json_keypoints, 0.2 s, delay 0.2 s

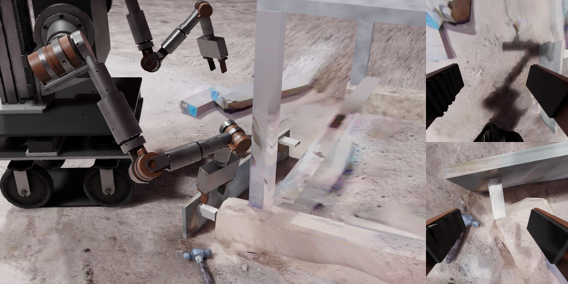R 414 -317 177, -16 16 -97, 73 68 -1, 72. L 459 435 328, 25 -2 -97, 59 -79 17, 72. Camera 375 -1776 1210, 2 87 -49, 100 -3 0
{"right": {"points": [434.0, -336.6, 293.5, 380.5, -348.5, 177.3, 448.0, -286.0, 176.2]}, "left": {"points": [428.2, 437.6, 443.6, 485.8, 399.1, 335.4, 431.3, 471.3, 319.6]}}

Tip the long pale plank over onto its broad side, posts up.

{"right": {"points": [429.0, -330.1, 277.9, 376.5, -346.5, 161.8, 434.8, -275.3, 161.8]}, "left": {"points": [429.5, 436.2, 445.7, 487.0, 397.6, 337.5, 432.6, 469.7, 321.7]}}
